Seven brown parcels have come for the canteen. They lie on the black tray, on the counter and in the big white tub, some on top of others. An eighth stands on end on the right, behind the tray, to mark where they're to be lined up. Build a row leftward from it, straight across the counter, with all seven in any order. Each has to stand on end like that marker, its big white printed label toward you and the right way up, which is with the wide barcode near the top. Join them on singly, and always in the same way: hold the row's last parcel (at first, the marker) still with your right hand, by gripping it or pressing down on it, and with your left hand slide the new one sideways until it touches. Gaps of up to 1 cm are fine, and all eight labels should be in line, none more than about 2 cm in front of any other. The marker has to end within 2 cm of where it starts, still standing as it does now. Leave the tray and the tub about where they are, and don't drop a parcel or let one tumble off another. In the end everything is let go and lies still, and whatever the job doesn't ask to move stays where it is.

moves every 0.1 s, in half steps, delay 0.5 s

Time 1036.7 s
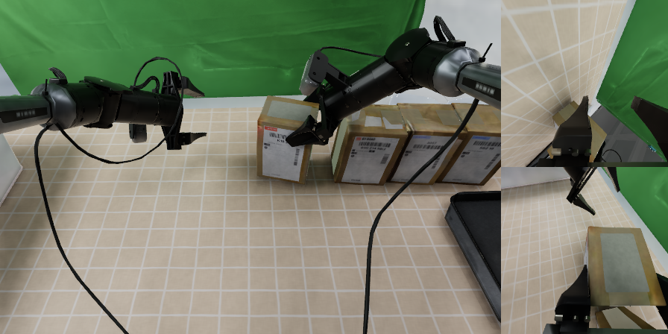C548 R518597361435574518529502596079 L470604379551562559497433574075

R502508498
R506516497
R506524497 L511506493496502496500
R504532498 L523512488494502495500
R502526498500498500508 L560530471481506486500
R502520502 L592546454472508476500
R502520502500500500521 L623556441463512469500
R504522502498502498521 L635558436461514467500
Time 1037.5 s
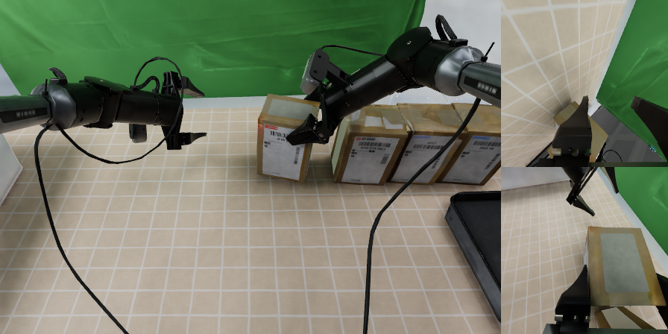C548 R518597361435573518529502596079 L470604379551562559497433574075

R510514499498502498511 L610546454472512476500
R520506494 L582530473483508483500
R537484489 L547512488491504491500
R551462484 L525500492495502492500
R558452475498500496500 L513496493495500494500
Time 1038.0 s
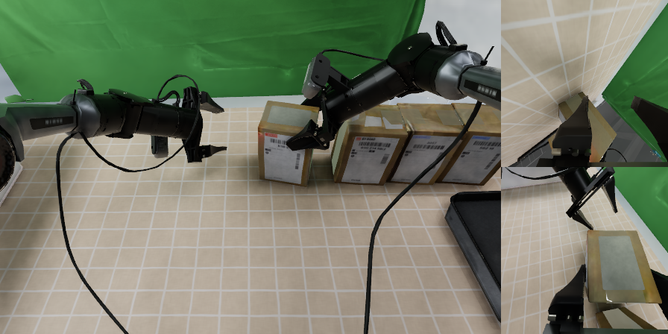C548 R518598360434573518528502596093 L483612373559565548494444583075

R562452473497500494500 L510496495
R559456481504510496495 L508496495
R555462491510520497495 L508496495
R554480499510538501471 L508498495
R553496509509550507473 L506498495
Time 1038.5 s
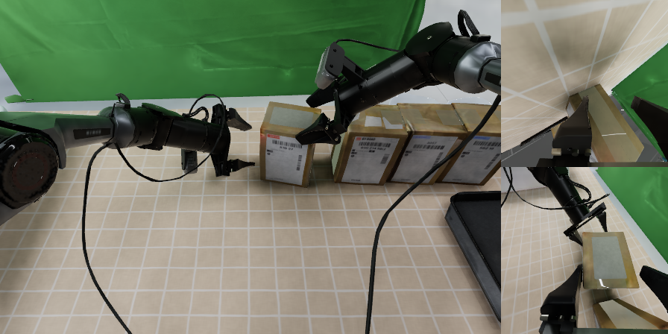C548 R524592360433572520530501595099 L496618369566564540494452588075

R552508516507560511461 L504500498
R552512518507562513473 L504500498
R552516516505562514466
R553516513505564514478
R555520511503564514490
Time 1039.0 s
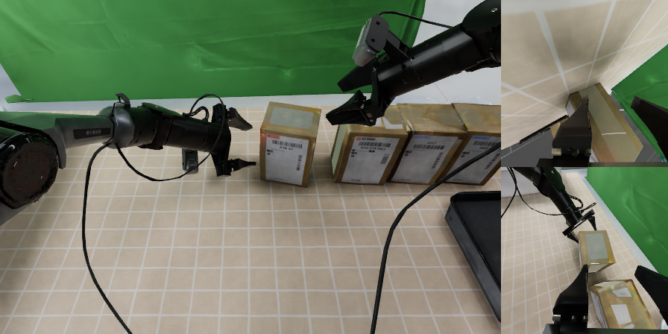C548 R535580358437570533542495591075 L496618369567564539493454588075

R555524507503564514500
R547534508499554510500
R541542507495544506500
R524552504490526503500
R512558501488512499500
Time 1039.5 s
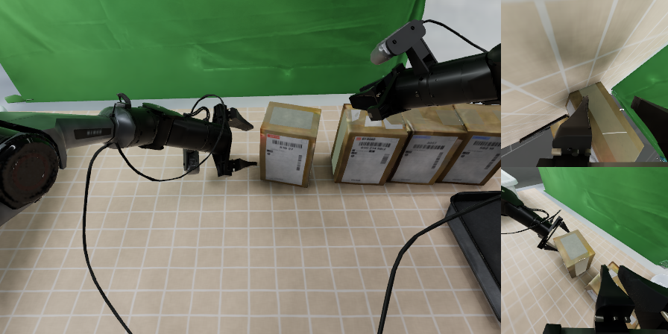C548 R545579361451562562577497564022 L497618369567563539493454588075

R502560500488504497500
R498564498486500495500
R498556496488498495500
R498546496492498495500
R497538494494498495500
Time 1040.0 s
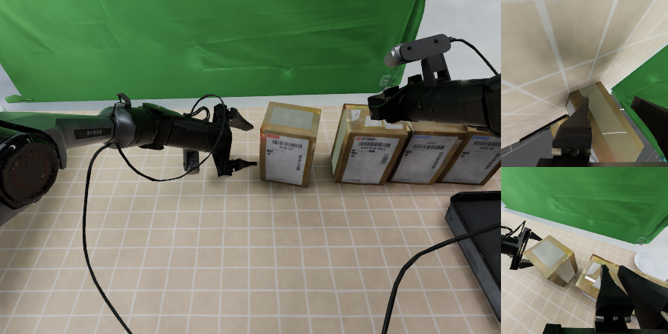C548 R555583363469558575593503536022 L497618369567563539493454588075

R497536494494498495500
R500536496492498495500
R500534496494498495500
R500528496494500495500
R500518496
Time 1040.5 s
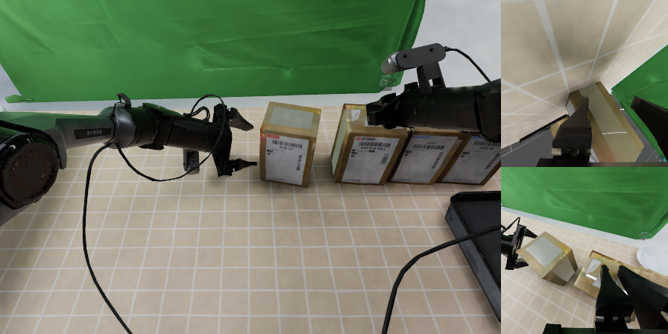C548 R555587363470561573594505535022 L497618369567563539493454588075

R500508498
R500506498
R498504498
R498504500
hold
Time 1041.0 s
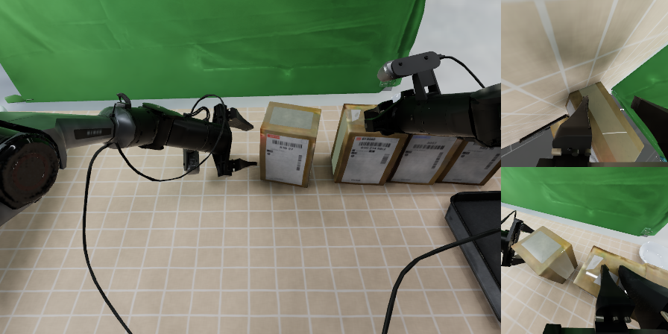C548 R555590363470563572594504535022 L497618369567563539493454588075

hold
hold
L509500493502504500500
L519500486
L535500483502508500500
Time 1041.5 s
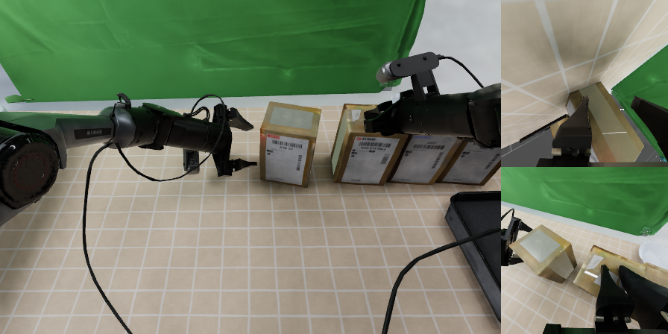C548 R555591363471563572594503535022 L497618369567563539493454588075

L545502482502510500500
L551502484504510500500
L555500487504510500500
L555500489506510499500
L551498492506508497500
L542500494504506500500
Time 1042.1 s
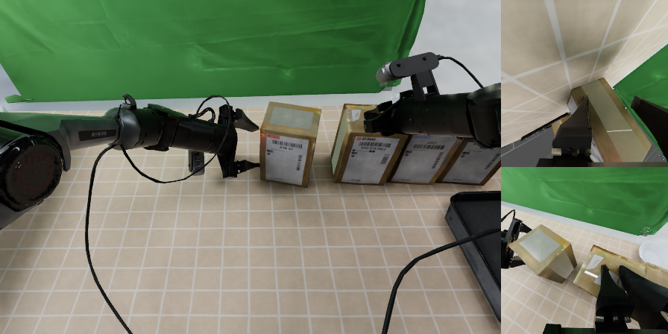C548 R555591363471564572594503535022 L501618367569563537494454589075

L536500497504506500500
L522500500
L510500501
L496500498
L486500497500498502500
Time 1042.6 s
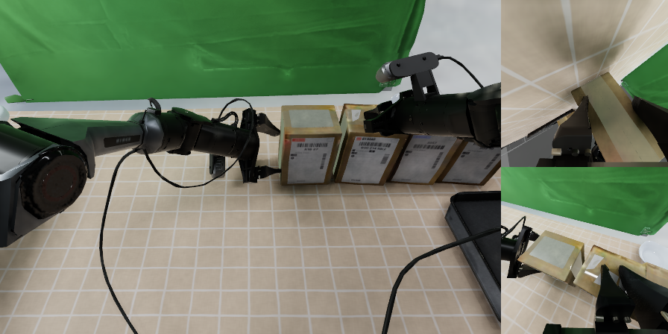C548 R555591363471563572594503535022 L511618364572561533500453588075

L474500496498496504500
L464502497496496504500
L470498501
L476496502
L486494499
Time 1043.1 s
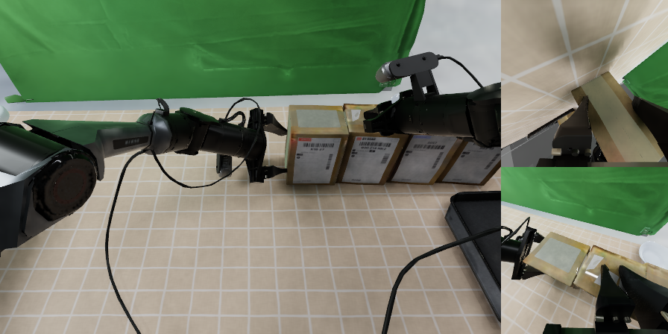C548 R555591363471563572594503535022 L515618364573560532501451587075

L492494499
L492494499
L492494499
L492496499
L494498501
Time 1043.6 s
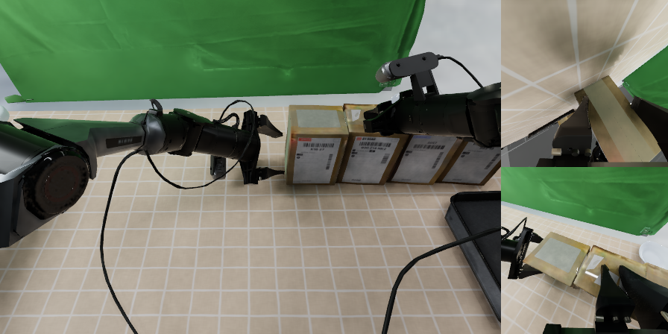C548 R555591363471563572594503535022 L512619363572562532500453588075

hold
hold
hold
hold
R502490498504500502500 L490498497504502502500
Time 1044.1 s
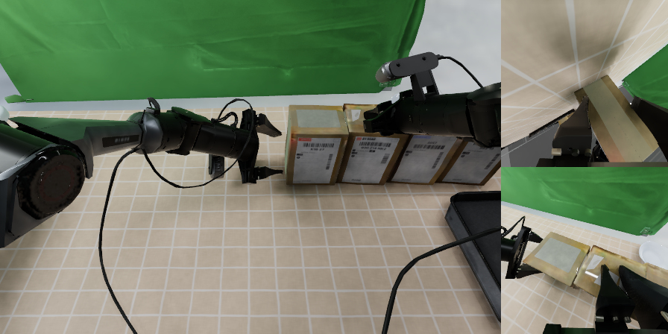C548 R555591363471563572594503535022 L511618363572562532501453588075

R502478500506500501500 L480494496506506503500
R502466500508500501500 L445482487515518509507
R504456500510502501500 L414470481523528512507
R504458500510502501500 L377458472534538519509
R504462500510502501500 L357452466542544522505
R502466500508500501500 L346448459546544524507
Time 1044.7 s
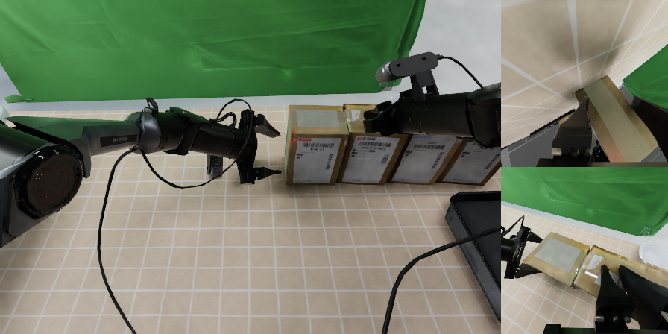C548 R555591363471563572594503535022 L510618363571562532502452588075

R502468500508500501500 L346448455546542524505
R502468500506502501500 L347450453546536524507
R504468500508502501500 L349450453548532524505
R504474502506502501500 L349450451549528528506
R502484502 L349450451551524530500
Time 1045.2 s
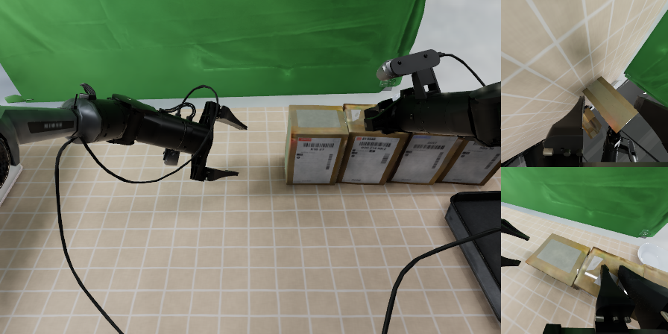C548 R555589363471562573594503535022 L488609359571564529524439575086

R500492502 L347450449551520534500
R502494502 L349450449551516536500
R502496502 L349450447550510540500
R500496502 L349450447548506544500
L349452443546502548500
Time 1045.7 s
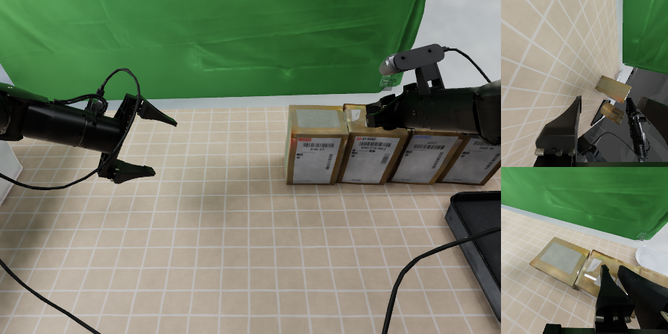C548 R555586362471561574594502535022 L455596351567565535550425544096

L350454441545498550500
L352454437539492553500
L352456435535488555500
L351456431531484556500
L353458426527480556500
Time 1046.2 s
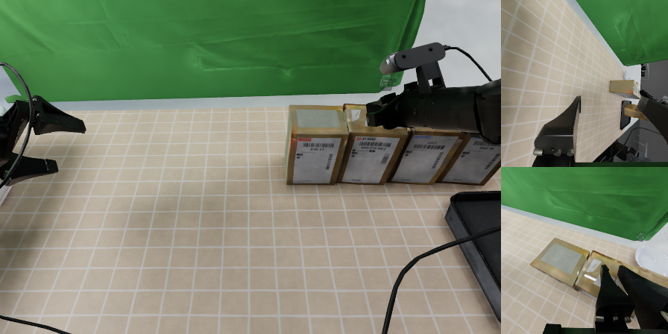C548 R555586363471560574594502535022 L422582340551566555572432515097

L354462418521478552500
L356464416516474549500
L358468414514470543500
L358468412511466539500
L360474414509462531500
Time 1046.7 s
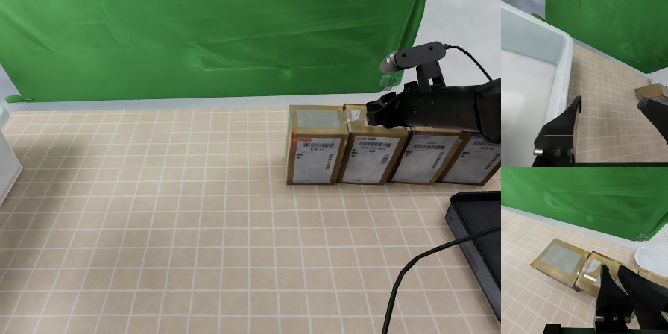C548 R555585363471560575594502535022 L390571325520563575592461509097

L362484416506460524500
L367502421501458514500
L373512427497460508500
L395518447492466505500
L415520465488474503500
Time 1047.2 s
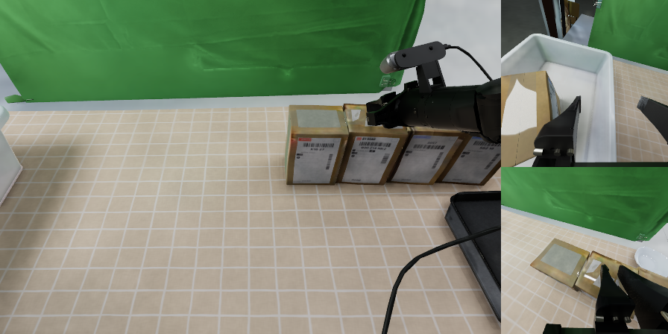C548 R555585363471560575594502535022 L362565305486558580596489526097

L446514481490484501500
L467508491494490501500
L480502500
L484500501
L484500501
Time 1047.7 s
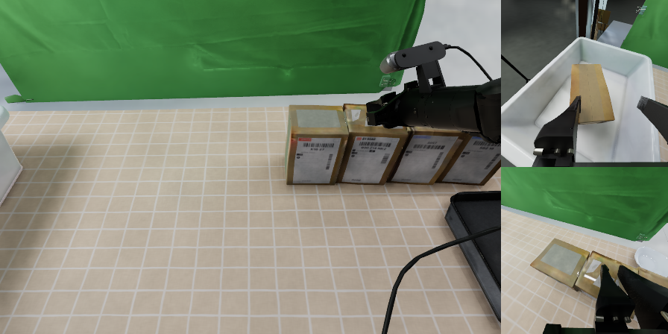C548 R555585363471560575594502535022 L340566290462557572587497548097

L484500503
L488500503
L492500501
L496500500
hold
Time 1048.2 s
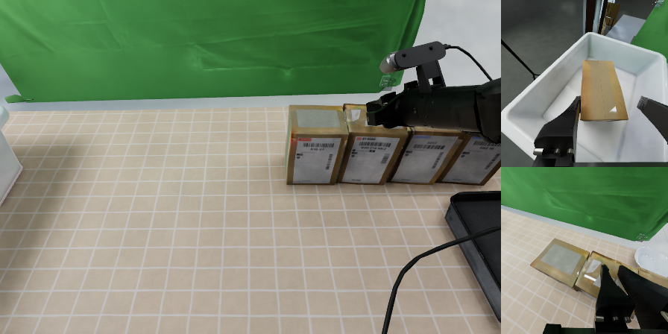C548 R555585363471560575594502535022 L336568288459560568585499552097

hold
hold
hold
L497506506498500498500
L493512513494500497500
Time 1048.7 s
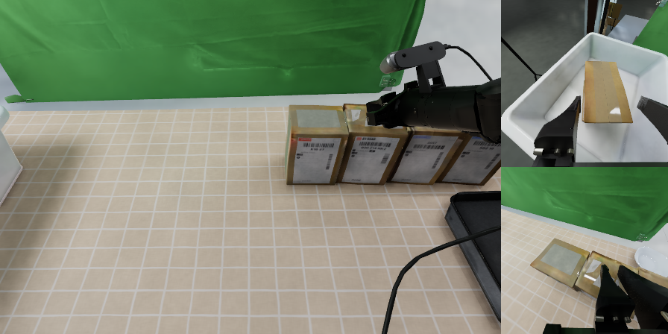C548 R555585363471560575594502535022 L334568288458560568585499553097

L492520519487502493500
L490528519483502489500
L488532519481500490500
L488532519481500490500
L488532519481500490500
L486530519481500490500
L482536526477500488500
L480542530473500486500
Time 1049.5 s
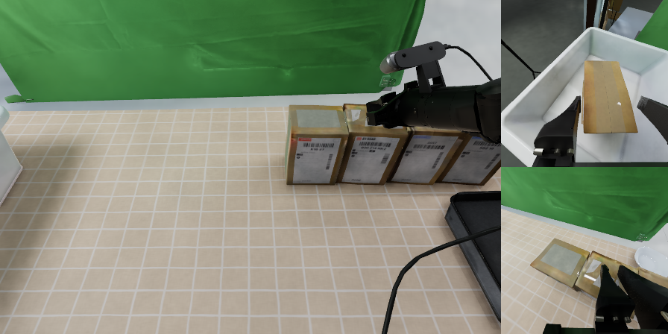C548 R555585363471560575594502535022 L332571292461565565585499553097

L481544532473498486500
L484544529473500484500
L493530515481500488465
L500516502489500493465
L506506495494500497478
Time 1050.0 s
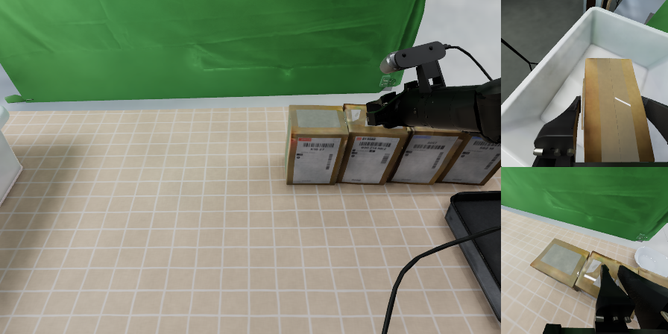C548 R555585363471560575594502535022 L328578298466576555585500552097

L505504494496500498483
L505504494496500498483
L505504494496502498483
L503504494
L503502494
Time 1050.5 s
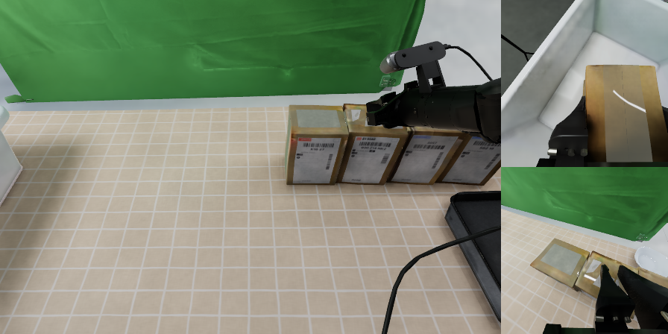C548 R555585363471560575594502535022 L325584303471584546585500553080

L502486496
L502474498
L518456502498508502490
L533440511498516504490
L572416520494536521490
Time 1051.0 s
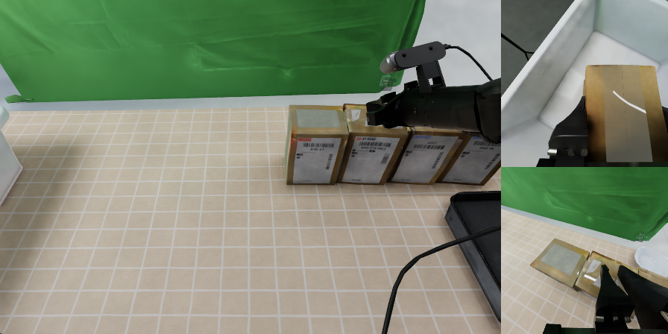C548 R555585363471560575594502535022 L325584303471585545585501553080

L605394525491554533490
L635396526491564541490
L651410523493566541490
L660434520501564534490
L664450518505562530490
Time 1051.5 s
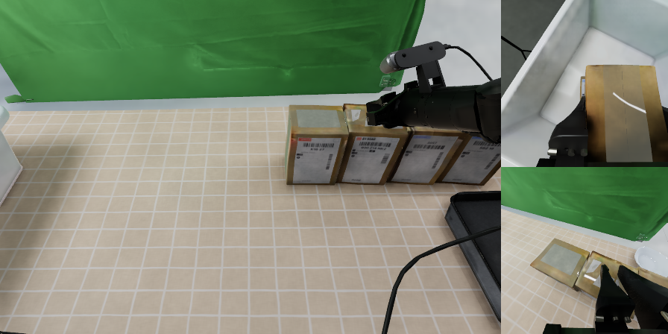C548 R555585363471560575594502535022 L329580303475587543588501548080

L670472515508558519490
L674488517511558513490
L676506515514556503490
L678518513516556497490
L663536510515552487490
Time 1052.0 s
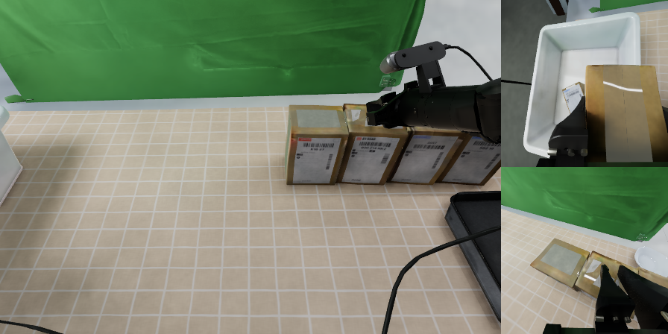C548 R555585363471560575594502535022 L359562307474583549596526507080

L651548507510546481490
L623568503502540476490
L600582501496536474490
L574610498486534475490
L560632497480534476490
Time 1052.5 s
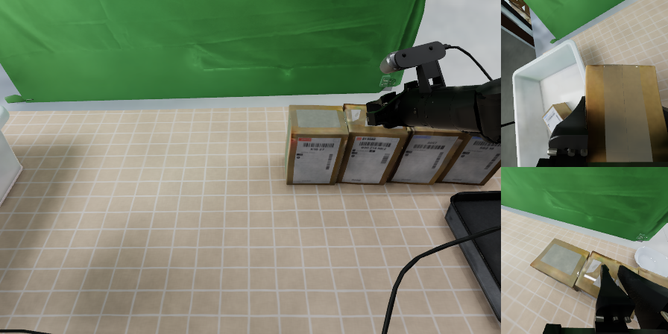C548 R555585363471560575594502535022 L396563308492579561590532470080

L540646493478532482490
L527650490481530488490
L515616493488520495490
L508582499496512498490
L503540506
